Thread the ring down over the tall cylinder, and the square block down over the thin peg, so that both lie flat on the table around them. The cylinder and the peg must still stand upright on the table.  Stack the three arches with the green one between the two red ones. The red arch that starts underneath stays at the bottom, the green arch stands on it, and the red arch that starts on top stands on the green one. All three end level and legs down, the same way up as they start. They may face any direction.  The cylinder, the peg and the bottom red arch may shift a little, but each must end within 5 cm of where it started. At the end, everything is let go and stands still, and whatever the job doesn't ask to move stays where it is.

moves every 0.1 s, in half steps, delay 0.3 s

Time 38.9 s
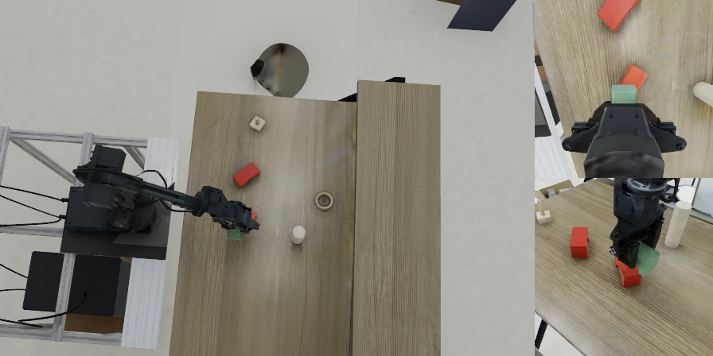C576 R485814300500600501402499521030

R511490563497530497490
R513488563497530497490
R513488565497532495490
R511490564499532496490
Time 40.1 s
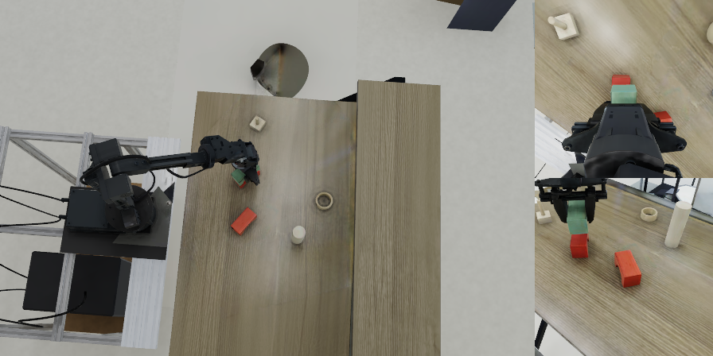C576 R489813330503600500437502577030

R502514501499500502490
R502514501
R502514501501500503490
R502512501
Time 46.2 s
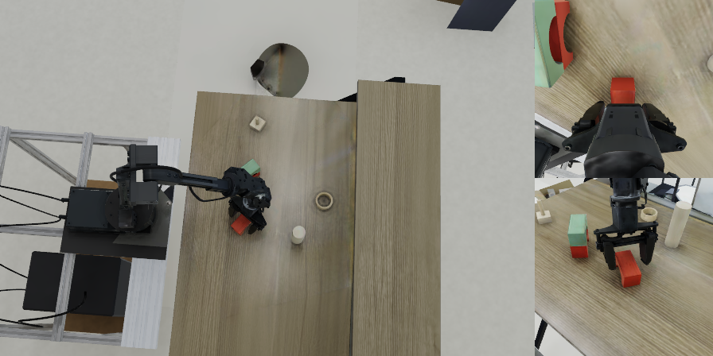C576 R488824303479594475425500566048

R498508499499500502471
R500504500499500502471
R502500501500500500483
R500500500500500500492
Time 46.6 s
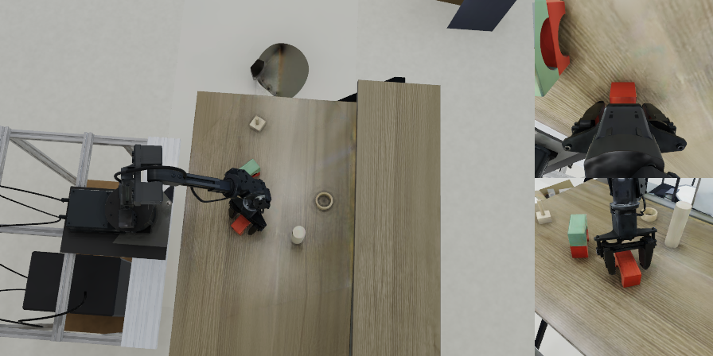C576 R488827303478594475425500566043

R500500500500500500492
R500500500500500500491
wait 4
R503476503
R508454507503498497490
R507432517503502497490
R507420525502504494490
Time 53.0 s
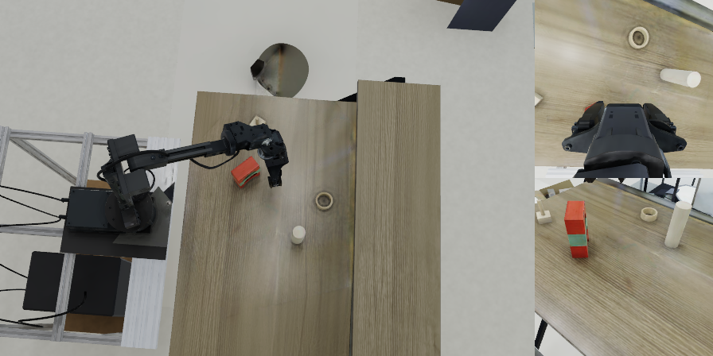C576 R506801325516596479485524596050

R535512497499522472500
R536514493499522472500
R536510493499522472500
R538506493499522472500
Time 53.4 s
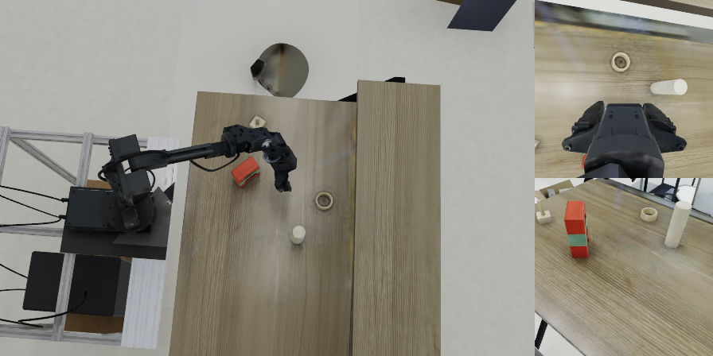C576 R514801323534590474509525596050

R537508495499522472500
R537510497499522470500
R536510499497522470500
R534510498497524472500
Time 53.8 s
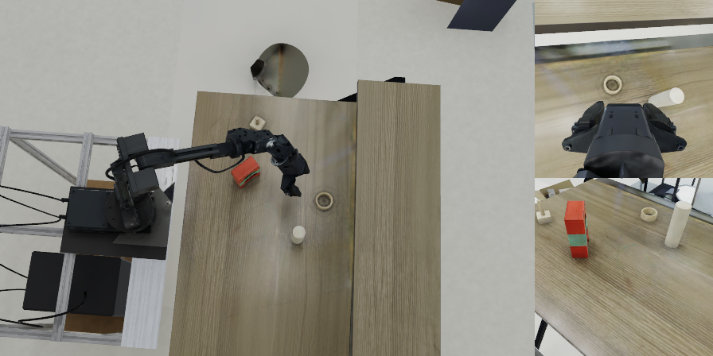C576 R521802320546581465532521592050

R537508504499522472500
R539508504499520472500
R536524505497520472500
R537538508497520470500
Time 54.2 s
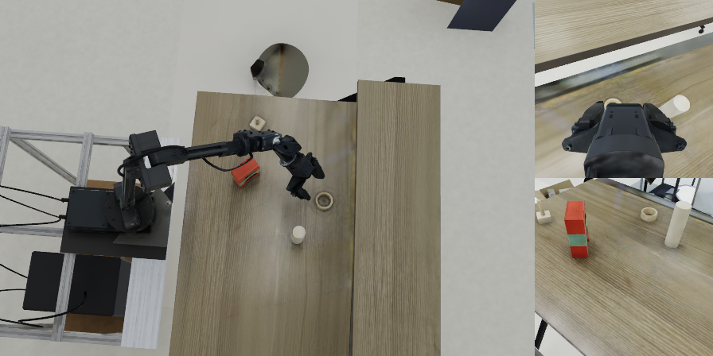C576 R528803318556569455552512584050

R521554499497514484500
R505554491497508497500
R500546487497506501500
R499532489
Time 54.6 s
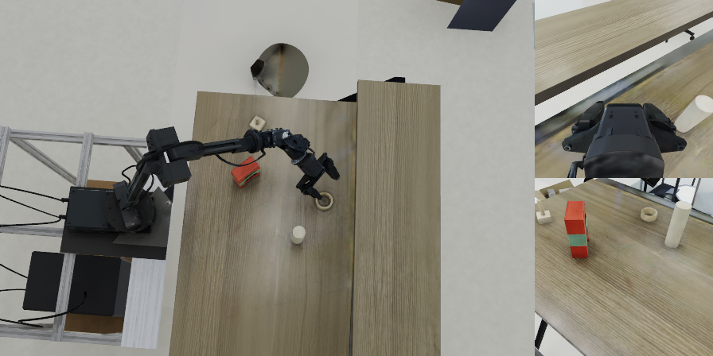C576 R536808319563557447564499576050

R497530491499504502500
R495526488
R499524491
R498522493
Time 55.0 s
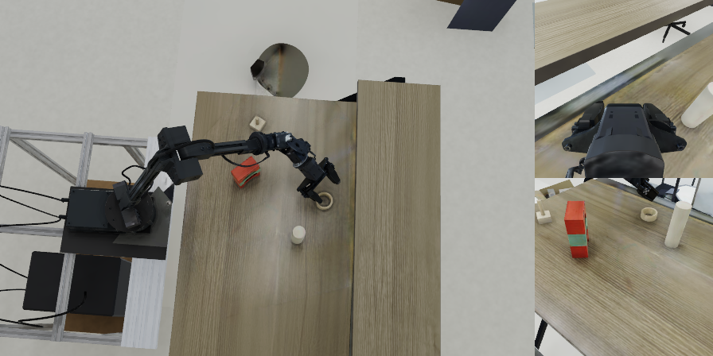C576 R537814318562556445567499574050

R498522493
R498520493499502502500
R497520495
R499516496
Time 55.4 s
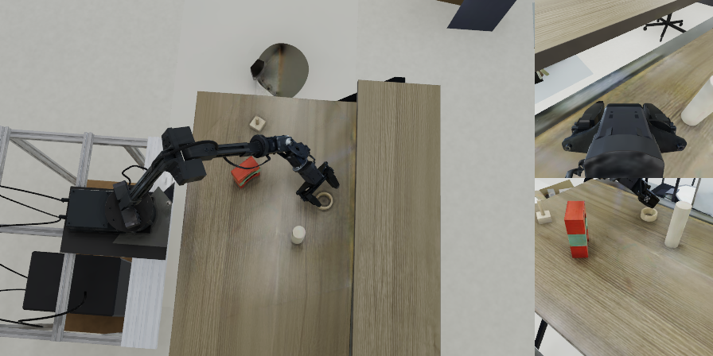C576 R536818316561555444568499573050

R499510497
R499506497
hold
hold
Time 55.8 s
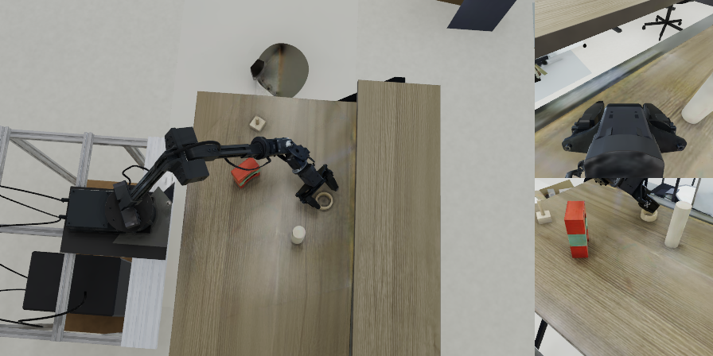C576 R536820316561556443569500573050

hold
R498504499
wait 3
R504510499
R509516499
R509516497501500498500
R509508499
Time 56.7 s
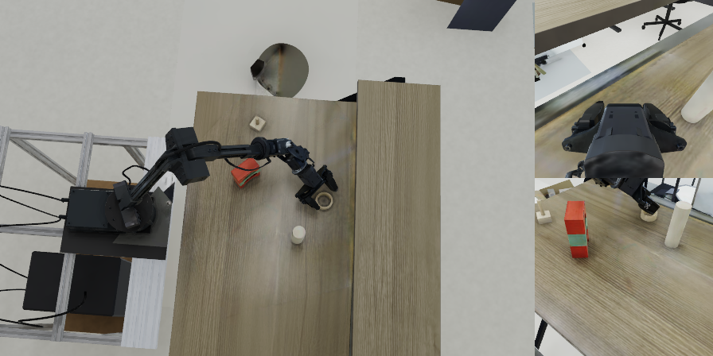C576 R536821316560556443569500573050

R506504500
R504508501
R504512501
R504510501
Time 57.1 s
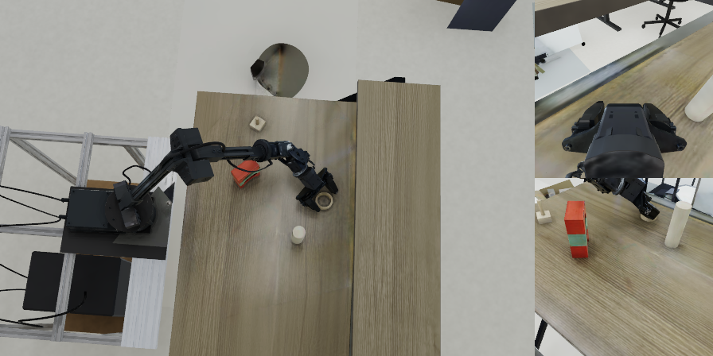C576 R537824315560556443569500573050

R504504501500500500479
R504498501501500498479
R504496501501500498488
R504496501501500498491
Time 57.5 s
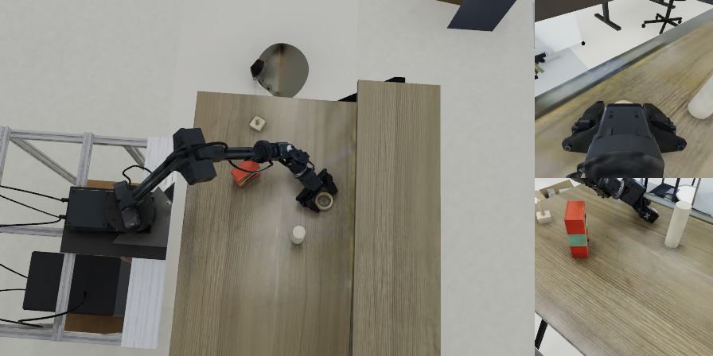C576 R537827315560556443569500573046

R504496501501500498491
R504496501501500498491
R504496501
R504496501
R504498501
R504498501
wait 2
R497472497499502502490
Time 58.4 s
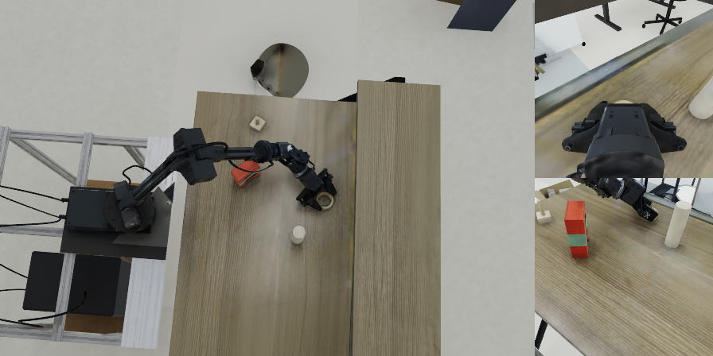C576 R537827315561556443569500573039

R493444496
R489426490501506498490
R488406486502508492490
R471404465506516489490
R459404451511524487490
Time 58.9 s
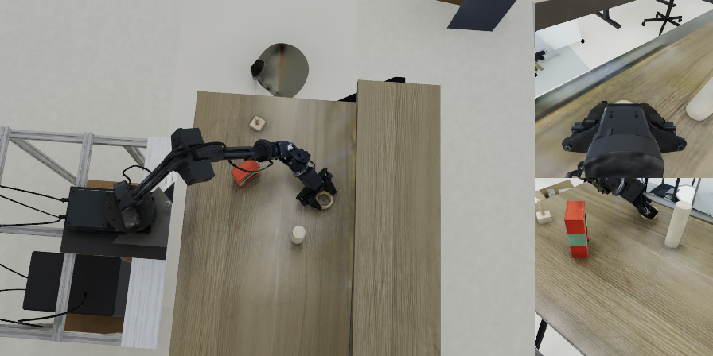C576 R537823315560557444568500573039

R449412437516530484490
R443420431516530482490
R441452437520530483490
R446476447523530482490
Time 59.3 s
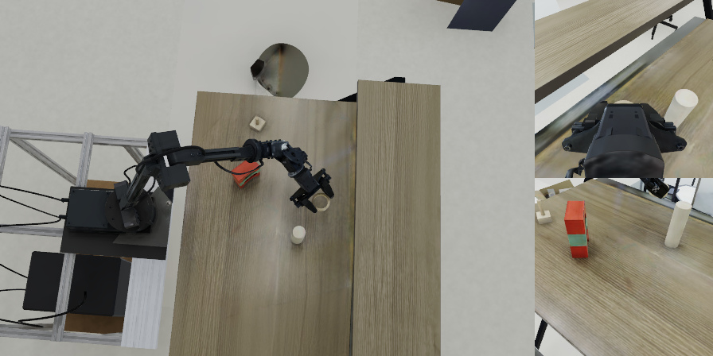C576 R532807309558557441575491565039

R464494467514520490490
R471494474511516491490
R472496476511514491490
R471496474511514491490
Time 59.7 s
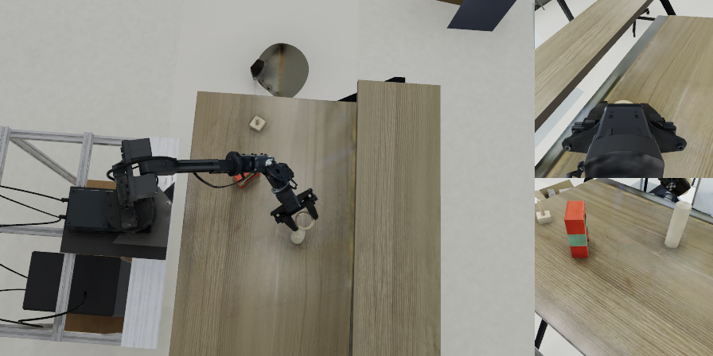C576 R522799297551559437585476547039

R475496479509512490490
R483496488506508494490
R496500494497500501490
R503506499491496503490
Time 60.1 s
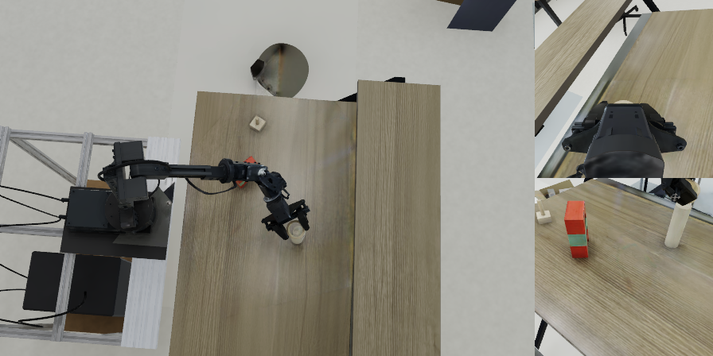C576 R517800293548560436587469537039

R504508501490494505490
R505506504490494505490
R507512504487494508490
R510512503487492508490
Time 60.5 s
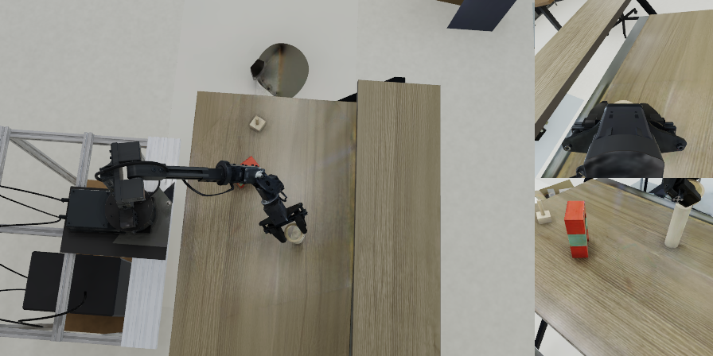C576 R517799291549558435587467537039

R505508504492494506490
hold
R501498504
R499498504
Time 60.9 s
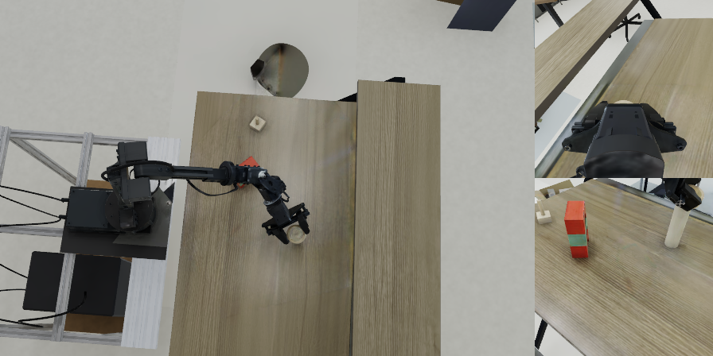C576 R518801291550556434587473542039

R501498504
hold
hold
hold
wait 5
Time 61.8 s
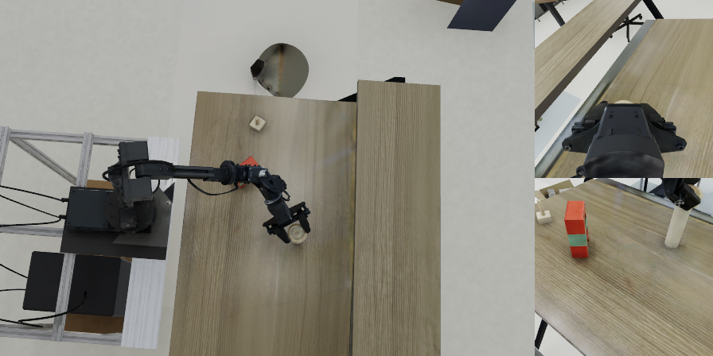C576 R518801292550556434586473543039

R497506501
R497514503
R497518503502500501490
R497518503
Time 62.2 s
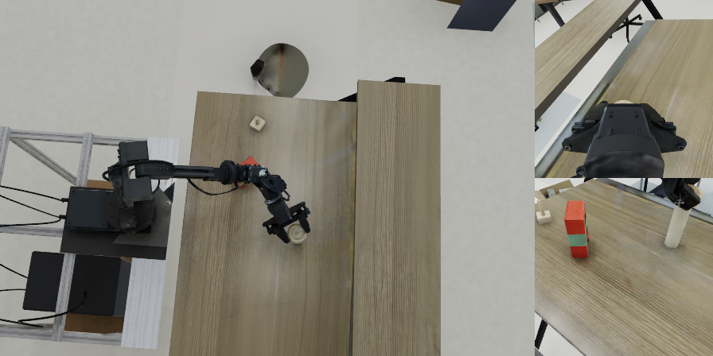C576 R518801292550556434586474543039

R501514504
R505510504
R509506505
R509502505503500497490
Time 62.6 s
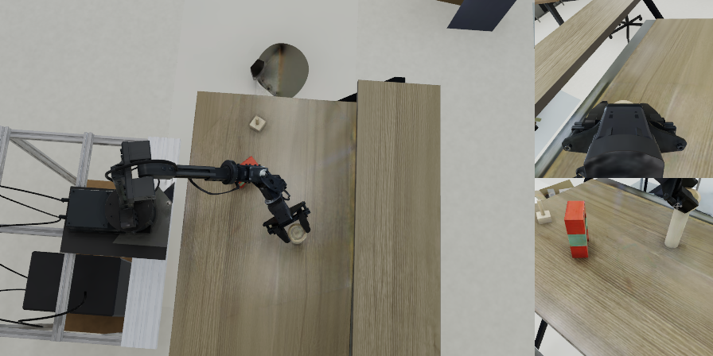C576 R518803292550555433586474543039

R506504506
R503506505
R499508502501498503490
R497510501
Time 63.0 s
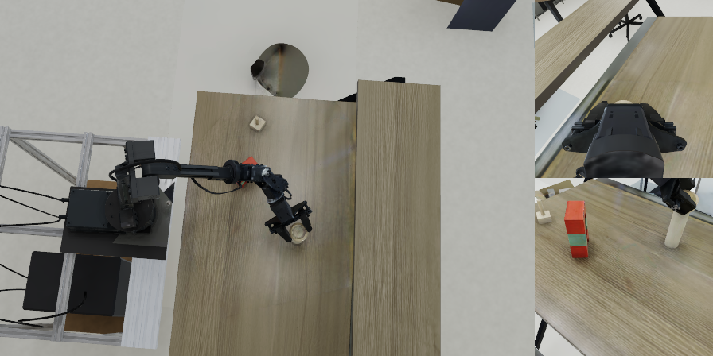C576 R519804293550556434586474543039

R496510499495494509490
R496512499491488516490
R497514501486482523490
R499514502483480526490
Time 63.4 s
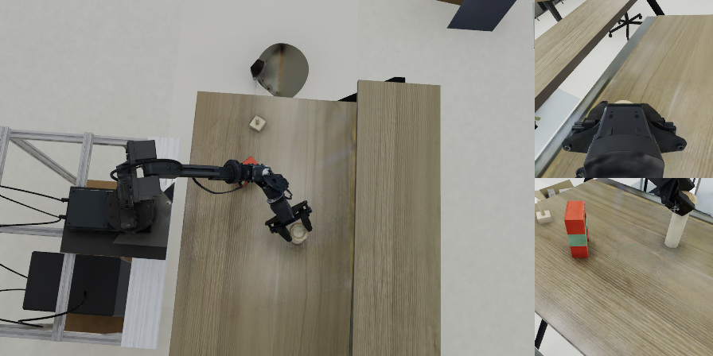C576 R520805293550556434586475544039

R499514502484482522490
R499512502488484517490
R499508502494490511490
R497506501
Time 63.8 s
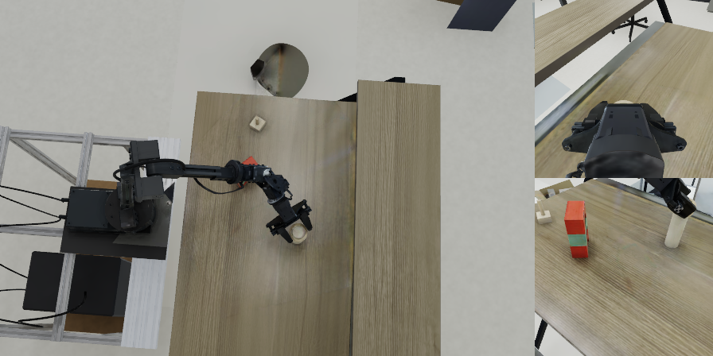C576 R520807293549556433583493555039

R497506501
R497506501
R497504501
hold
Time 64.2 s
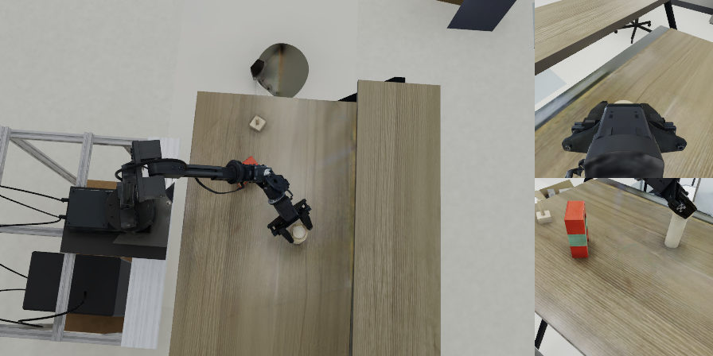C576 R520808293549556433580501560039

R497504501
R497504501
R497504501
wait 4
R502510501501502498490
R502520501503502497490
R500534500
R499540502
R502548501
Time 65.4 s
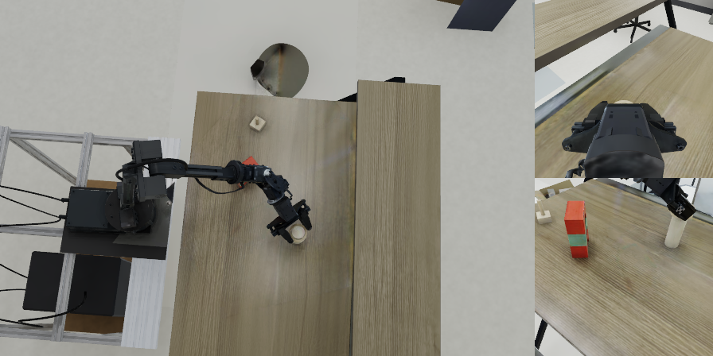C576 R520809293549556433580501560039

R502548501
R499538502
R499530502
R500526500
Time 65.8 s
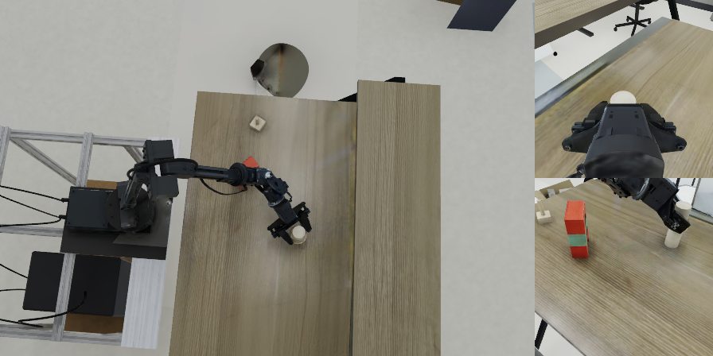C576 R520816293549556433580500559039

R500524500
R502520501
R502516501
R500516500
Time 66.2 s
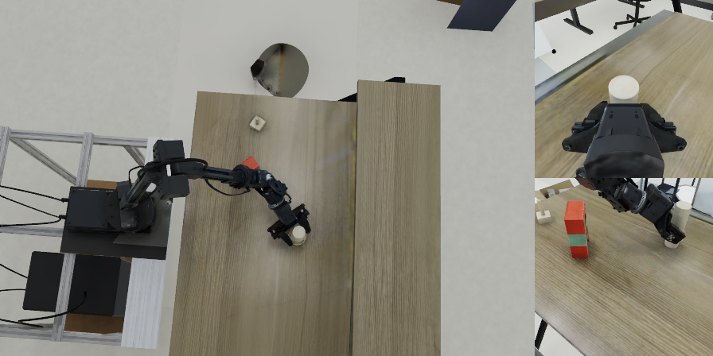C576 R520822293549556433580501560039

R502516501
R500518500
R502512501
R502504501500500500514
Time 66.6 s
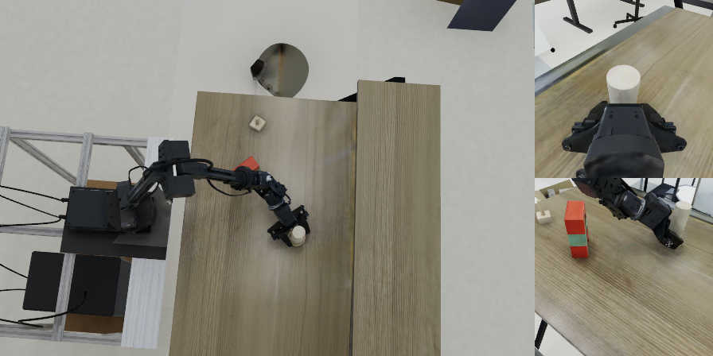C576 R520825293549556433580501559039

R499502502500500500512
R499502502500500500509
R502500501
hold
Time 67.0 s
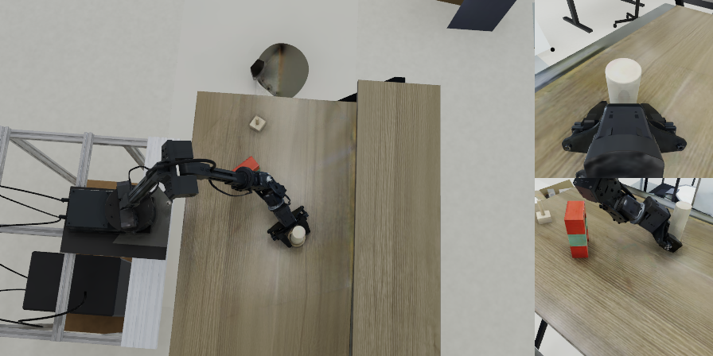C576 R520827293549556433580501560045

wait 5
R494478506501502498500
R487452515
R477434531
R476416541
R483414551500502494500
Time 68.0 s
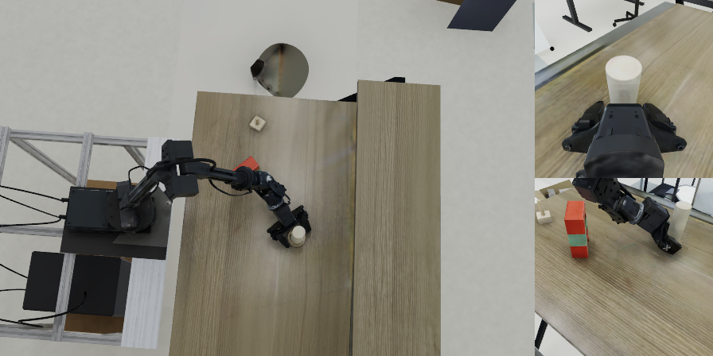C576 R519827294548557433581501559050

R494420559500502494500
R504448547
R507472532
R503488518
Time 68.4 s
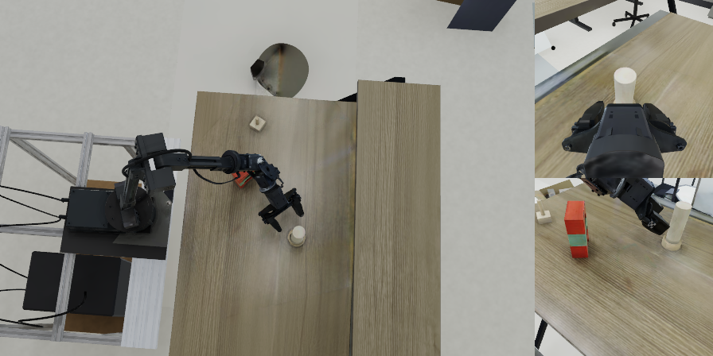C576 R515814302547558433581502559050

R502490513499500502500
R502492513
R502492513
R502492513
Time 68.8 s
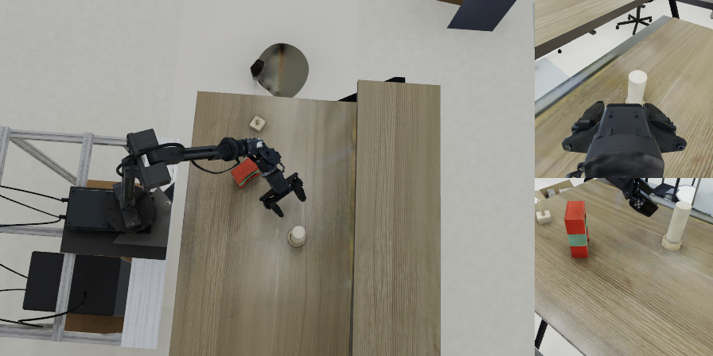C576 R516809309549557434580500560050

R499494508
R501494503
R500496500
hold
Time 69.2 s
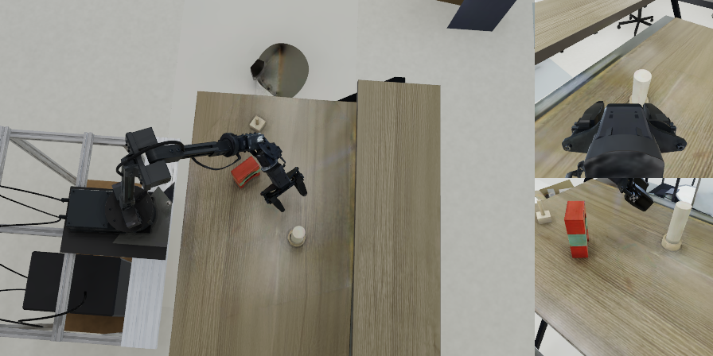C576 R516808311550557435580499560050

hold
hold
hold
hold
hold
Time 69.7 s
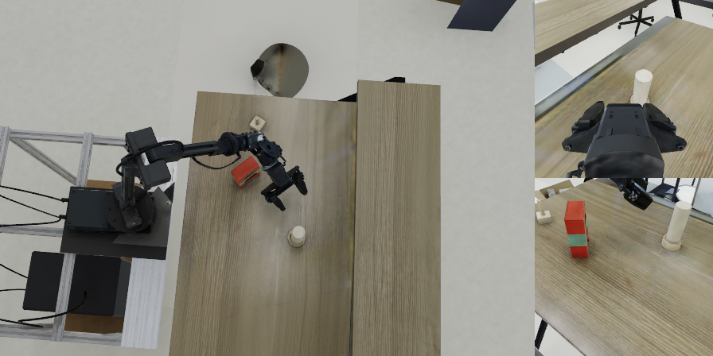C576 R516807311550557434580499560050

hold
hold
hold
hold
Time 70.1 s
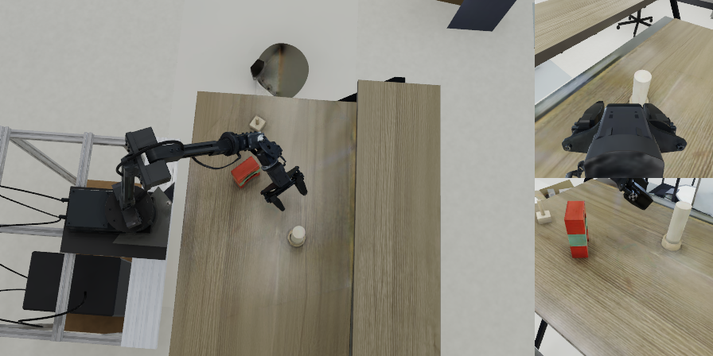C576 R516807311549557434580499559050

hold
hold
hold
hold
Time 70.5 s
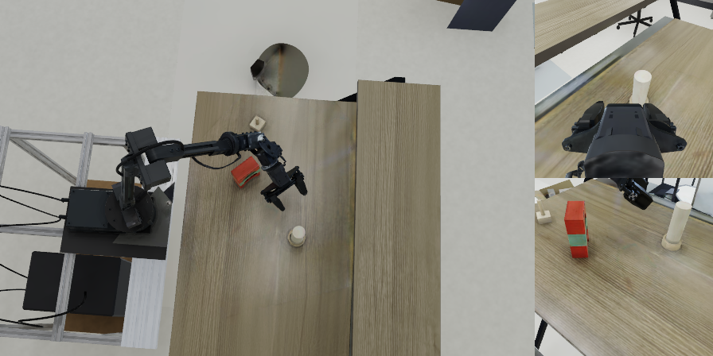C576 R516807311549557434580499559050

hold
hold
hold
hold
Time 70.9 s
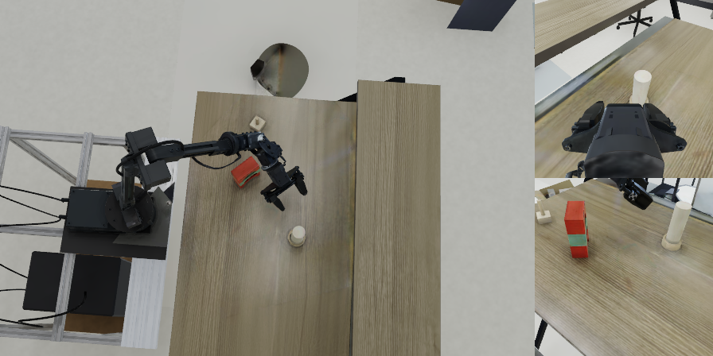C576 R516807311549557434580499559050

done
